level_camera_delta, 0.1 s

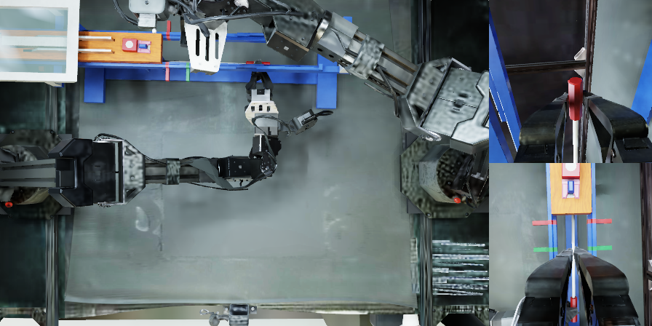R -101 614 220, -49 87 2, 4 0 100, 0. L 29 745 214, 3 17 99, 4 98 -17, 13. Camera 839, 0 100 2, 100 0 0

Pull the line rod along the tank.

R500500500 L501501494500503499487
